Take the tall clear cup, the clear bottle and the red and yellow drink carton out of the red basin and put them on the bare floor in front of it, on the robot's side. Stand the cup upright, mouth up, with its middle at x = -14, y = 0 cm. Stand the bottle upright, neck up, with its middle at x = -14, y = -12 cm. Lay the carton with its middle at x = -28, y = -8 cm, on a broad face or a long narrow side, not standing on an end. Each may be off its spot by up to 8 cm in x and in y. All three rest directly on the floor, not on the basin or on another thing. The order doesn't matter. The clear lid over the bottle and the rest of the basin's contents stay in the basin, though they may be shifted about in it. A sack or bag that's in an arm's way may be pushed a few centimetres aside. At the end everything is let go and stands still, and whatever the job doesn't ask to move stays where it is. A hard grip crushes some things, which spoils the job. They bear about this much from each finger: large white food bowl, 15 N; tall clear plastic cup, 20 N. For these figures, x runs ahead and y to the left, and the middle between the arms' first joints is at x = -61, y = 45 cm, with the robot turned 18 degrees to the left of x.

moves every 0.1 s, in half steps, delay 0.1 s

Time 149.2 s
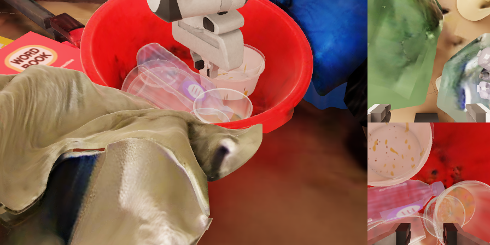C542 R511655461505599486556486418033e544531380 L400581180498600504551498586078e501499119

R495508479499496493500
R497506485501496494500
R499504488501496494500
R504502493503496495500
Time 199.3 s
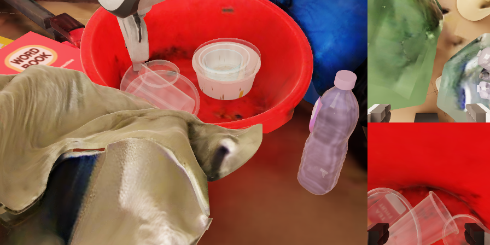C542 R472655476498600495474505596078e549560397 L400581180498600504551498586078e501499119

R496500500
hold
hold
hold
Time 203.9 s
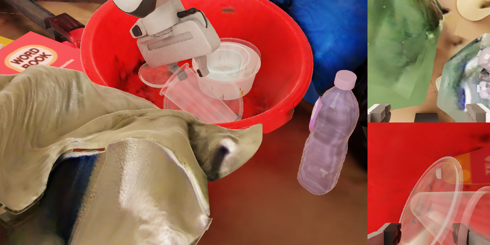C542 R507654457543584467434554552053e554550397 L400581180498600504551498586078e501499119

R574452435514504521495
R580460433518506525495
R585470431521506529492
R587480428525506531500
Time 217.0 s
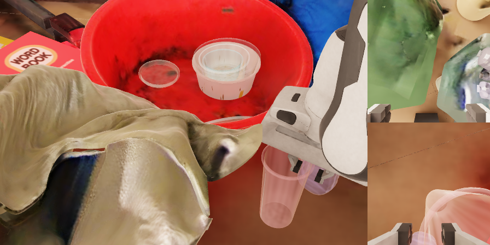C542 R553659394493600504412492547030e571507371 L400581180498600504551498586078e501499119

hold
R500454500500502500500
R501408503
R494392512496518495500
R497384528497532489500e590414355
R503396538496544482500e551432357
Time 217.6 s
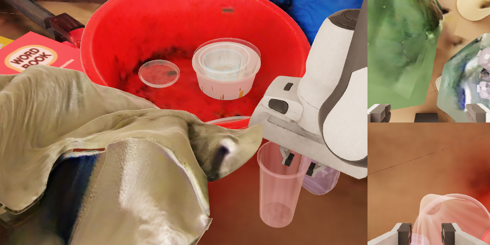C542 R548650395491600501414491550030e577502364 L400581180498600504551498586078e501499119

R500414538493554478500e513450374
R489428539490558477500
R477436540489556478500
R473444540489556481500
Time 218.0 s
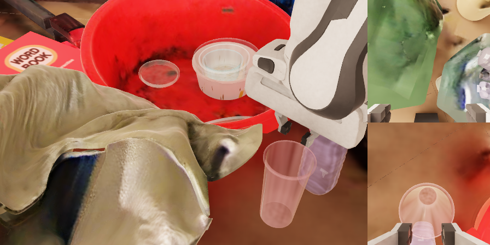C542 R545640401501600498430502571030e581495352 L400581180498600504551498586078e501499119

R472450542489556483500
R466458543489556487500
R462462548489556490500
R453472552489556495511
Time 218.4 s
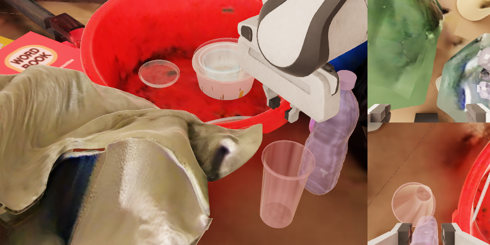C542 R540632409507600494452509587030e580495349 L400581180498600504551498586078e501499119

R447484556488556496511
R439498561487556500515
R436510568487556503509
R455518553487540503505
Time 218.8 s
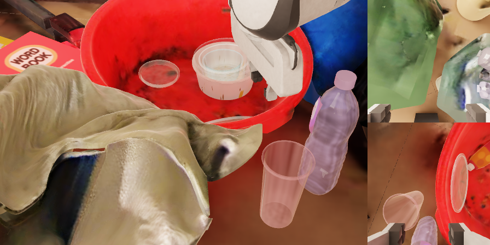C542 R531628418505599491479510597049e580497354 L400581180498600504551498586078e501499119

R457520557487540503509
R455518560490544502509
R465514550491534500505
R458512555491536500509
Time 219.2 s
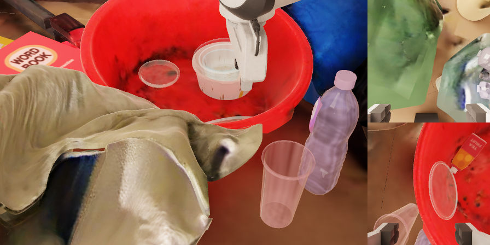C542 R524629426500599487500513599058e580500364 L400581180498600504551498586078e501499119

R454512559491540500509
R464512549494532499506
R457522552489532499510
R453530557488536498510
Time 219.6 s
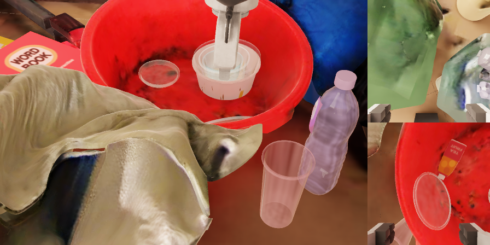C542 R517630433497599486517514597071e578505371 L400581180498600504551498586078e501499119

R459530549488530496505
R456542551486526497500
R451554551484526496500
R455554549484522496500
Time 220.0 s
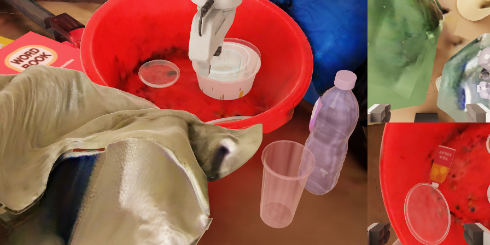C542 R511634439495598482532519593076e576511379 L400581180498600504551498586078e501499119

R451564547482520495500
R451572547482518495500
R448578548480518494500
R460560538484514496500
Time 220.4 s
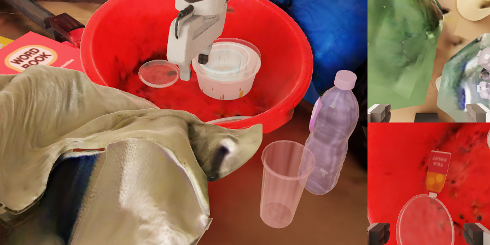C542 R504643445495597475541525588076e571521387 L400581180498600504551498586078e501499119

R460562538484512496500
R457564539482512495500
R454566541480514494500
R458558537484512496500
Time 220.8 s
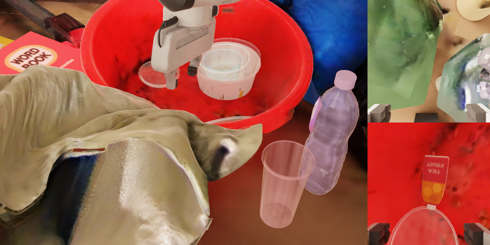C542 R498652449495595468547530583076e567532394 L400581180498600504551498586078e501499119

R459556535485512499500
R464548531485510499500
R467540528485510499500
R470532527487510500500
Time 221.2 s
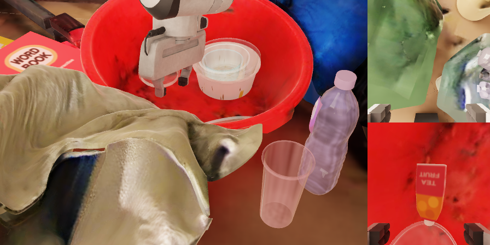C542 R493660452496593463551534579076e563544399 L400581180498600504551498586078e501499119

R472524524488510501500
R477518519490508502500
R480514517490506502500
R481510515490506502500
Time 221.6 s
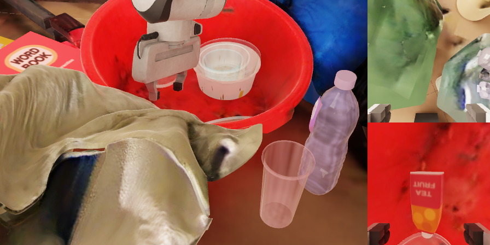C542 R491664454496592461553535577076e560551400 L400581180498600504551498586078e501499119

R482510513492506503500
R482510513492506503500
R486508511492506503500
R488504510492506503500
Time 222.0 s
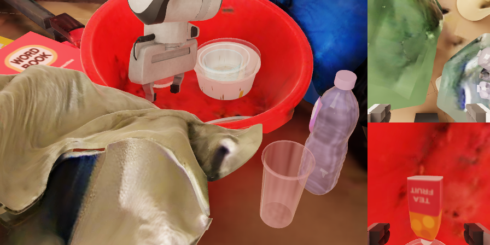C542 R489667455496591459554536576076e559555401 L400581180498600504551498586078e501499119

R492498507494504504500
R493496505495504502500
R493492505495504502500
R494492504495504502500
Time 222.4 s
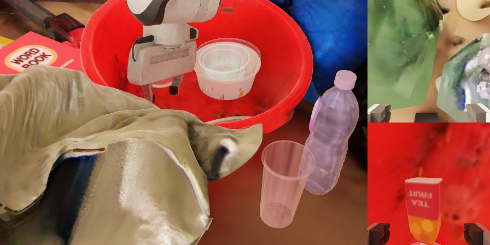C542 R489667456495591458555537575076e558556401 L400581180498600504551498586078e501499119

R495494504
R498498504
hold
hold
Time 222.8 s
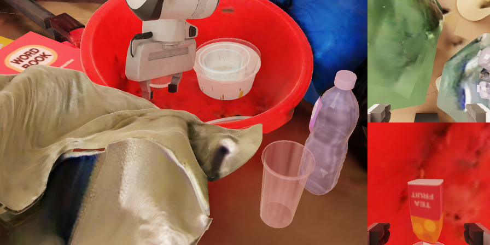C542 R488666456494590457556539573076e558557401 L400581180498600504551498586078e501499119

hold
hold
hold
hold
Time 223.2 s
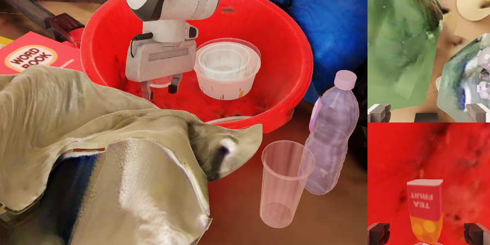C542 R488667456494590457557539573076e558557401 L400581180498600504551498586078e501499119

hold
R499524488499496502500
R498544479500494500500
R496548478
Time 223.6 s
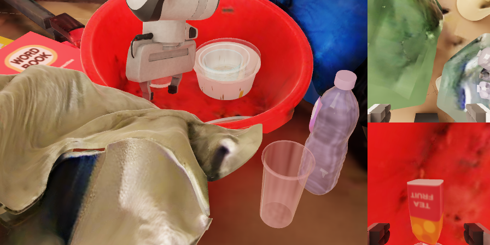C542 R488668455494590456555540574076e557558401 L400581180498600504551498586078e501499119

R496554478
R496550482504498502500
R496542487
R499536488504498502500
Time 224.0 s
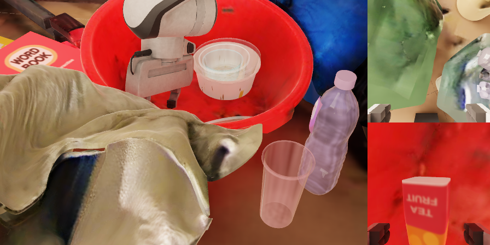C542 R487675452495589455554540574076e556561401 L400581180498600504551498586078e501499119

R498528490
R499524493
R499520493
R498518495
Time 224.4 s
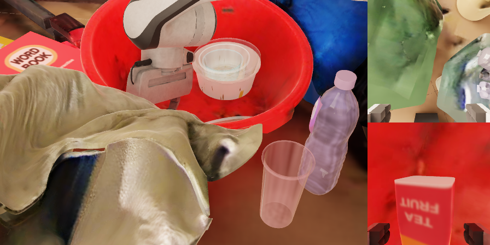C542 R487679450495589455554541574076e556564401 L400581180498600504551498586078e501499119

R498518495
R500518496
R500514496
R499512497
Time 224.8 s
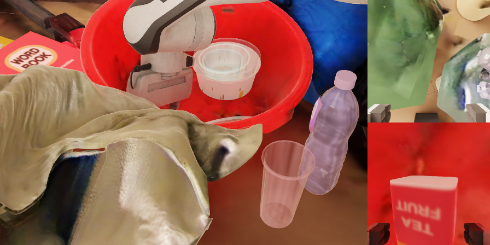C542 R487681449495589455554541574076e555564401 L400581180498600504551498586078e501499119

R501508498504498500495
R500506500504498500495
R500506500504498500494
R500506500504500500494
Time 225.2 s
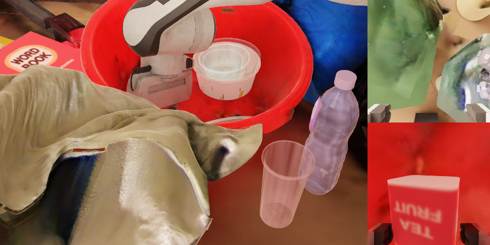C542 R487682449495589455553541574069e555565401 L400581180498600504551498586078e501499119

R502504501504500500495
R503504499504498500494
R504502497503498499494
R506502496501498498494
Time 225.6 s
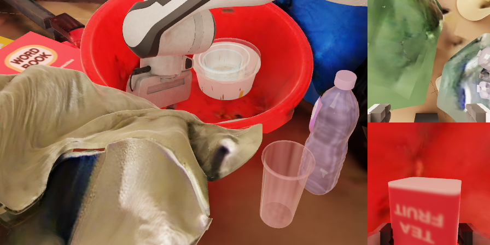C542 R486682449494590456553540575058e555565401 L400581180498600504551498586078e501499119

R506502496501498498495
R506502496501500498495
R506502496501500498507
R506502496
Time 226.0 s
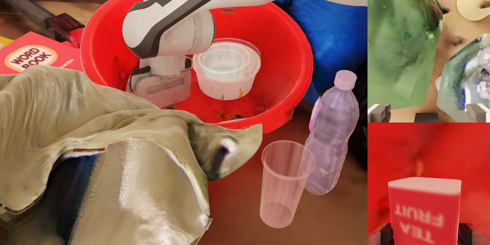C542 R486682449495590456553540575058e555565401 L400581180498600504551498586078e501499119

R506502496
R506502496
R506502496
R506502496
R506502496
R506502496
R506502496
R506502496
R506502496
R506502496
R506502496
R512464502
R520426508
R528390512
R535360516
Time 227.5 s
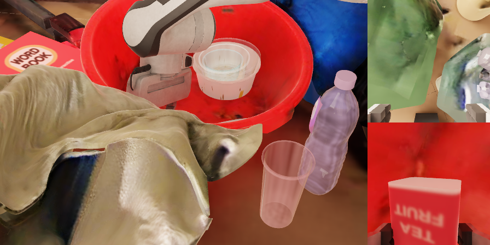C542 R487678451495590458552538576058e556560401 L400581180498600504551498586078e501499119

R546346503500504496500
R553342489498508495500
R564346468500512491500
R571348453500518487500
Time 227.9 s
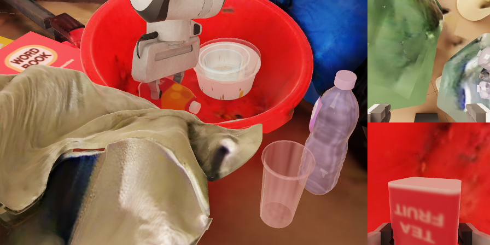C542 R493659454496592461554534577058e561545398 L400581180498600504551498586078e501499119

R580350440503522486500
R587350432506524485500
R566388442503520490500
R569396436503522490500
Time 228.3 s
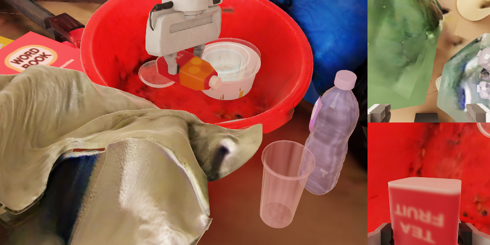C542 R504640449501594465561527574058e567527390 L400581180498600504551498586078e501499119

R571400433503524490500
R573410428503522490500
R574416426503520490500
R569426427503518490500
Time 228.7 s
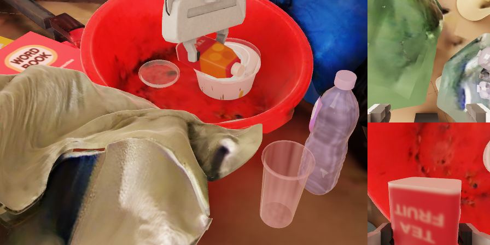C542 R514629442505595468568520571058e572514380 L400581180498600504551498586078e501499119

R569440423500518491500
R568452420497516492500
R569460419496516491500
R568466416496514491500
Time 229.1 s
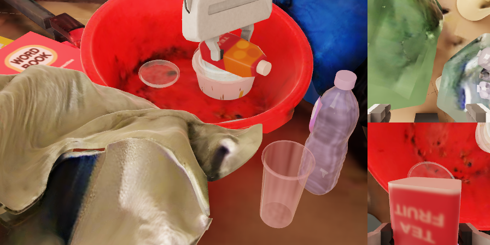C542 R524624432510594468572516568058e575505370 L400581180498600504551498586078e501499119

R567470413495514493500
R567472413495514493500
R549474431496512495500
R550476434496512494500
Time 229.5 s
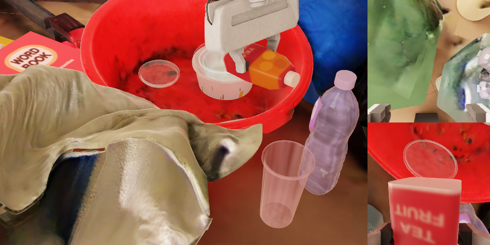C542 R534623422514593465574513566058e578500362 L400581180498600504551498586078e501499119

R552476430496512494500
R558478422495512493500
R546478436496512495500
R550480434496512495500
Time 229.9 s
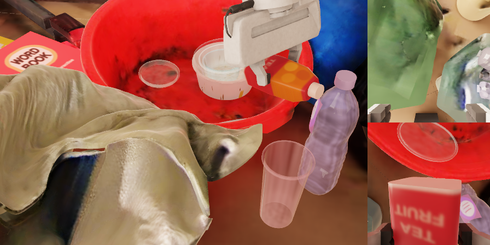C542 R542623413518591464576511565058e579497355 L400581180498600504551498586078e501499119

R552482430496510495500
R560486423496510495500
R545486438496510498500
R547490439496508498500
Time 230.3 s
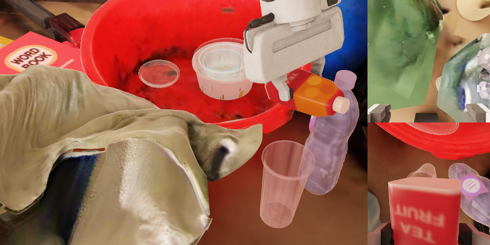C542 R550623404521590461577509563058e581494348 L400581180498600504551498586078e501499119

R550496438496508500500
R556504430496508500500
R544500446497506501500
R546504445497506501500
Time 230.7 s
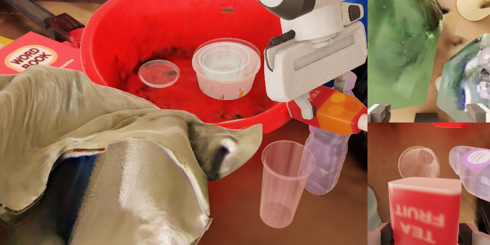C542 R558626396524588459578508562058e582493343 L400581180498600504551498586078e501499119

R549508444498506504500
R557514437496504503500
R544508450
R543516452
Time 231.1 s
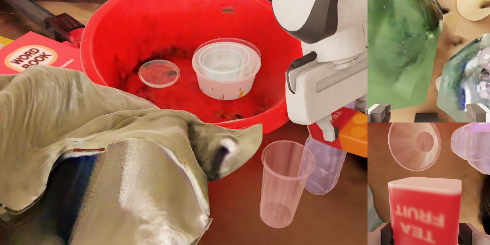C542 R565630387524587457578509562058e583493340 L400581180498600504551498586078e501499119

R543526457
R541526460
R538544466504504505500
R534558473506504505500
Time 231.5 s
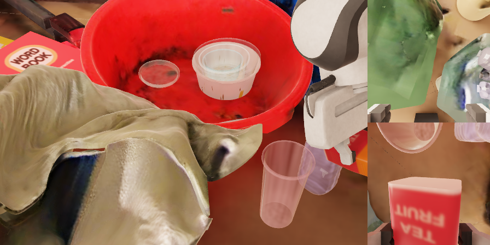C542 R570635381523588457579509561058e583492340 L400581180498600504551498586078e501499119

R524550483506502505500
R516566490505504507500
R507580499504504509500
R504574502504506506500
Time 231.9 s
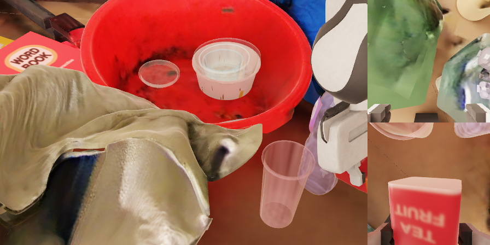C542 R573643379520591465577508563058e584494345 L400581180498600504551498586078e501499119

R500586500503508508500
R499596502503508508500
R499584502503508508500e489556627
R500592500503508508500e477570632
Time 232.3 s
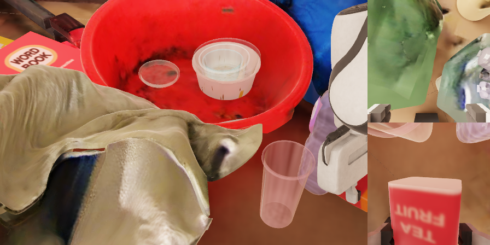C542 R574654378515594469577509563058e584499360 L400581180498600504551498586078e501499119

R498596504504506506500
R496584507504504505500
R497594510505506503500
R500596513505506503500
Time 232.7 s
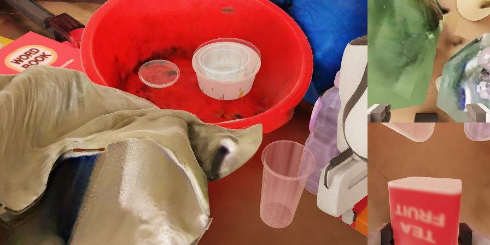C542 R573664377509596473577511563058e580508375 L400581180498600504551498586078e501499119

R501592516505504503500
R502588514504504500500
R503580515503504499500
R503570515503504499500
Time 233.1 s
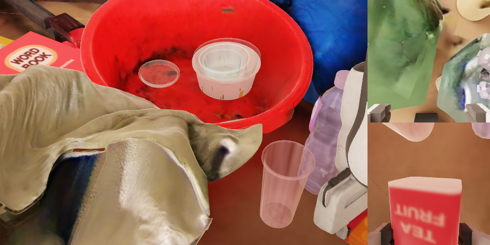C542 R573674377505597476577511563058e575519386 L400581180498600504551498586078e501499119

R503560515
R502548517
R501542516
R501538516
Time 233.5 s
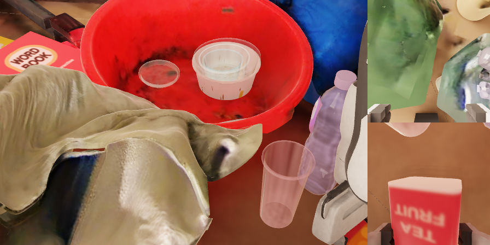C542 R573680377504597477577512563057e572526392 L400581180498600504551498586078e501499119

R501534516
R502536514
R502538514
R502538514
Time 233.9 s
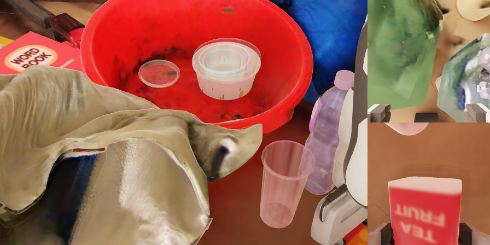C542 R573682377504597477576512563057e571529394 L400581180498600504551498586078e501499119

R502534514502504496500
R502528514502504496500
R503524513500504496500
R503522513501504494500
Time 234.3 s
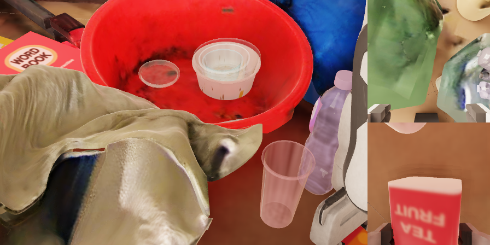C542 R573684377504597477576512564057e570531395 L400581180498600504551498586078e501499119

R502520514501504494500
R503518513500504496500
R501514507
R503508504
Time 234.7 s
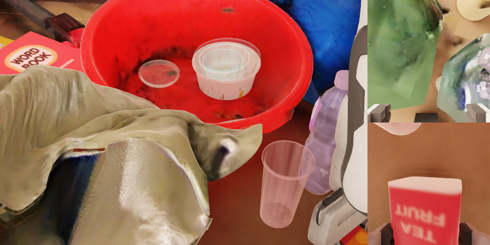C542 R573686379505597478577510563057e569533395 L400581180498600504551498586078e501499119

R503504499
R503498499
R503496499
R502494501
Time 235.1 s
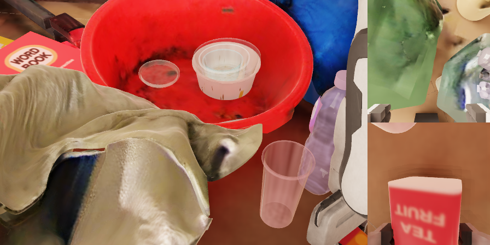C542 R573687379505597477578510562057e568534396 L400581180498600504551498586078e501499119

R502494501
R501494503
R499494502
R499494502
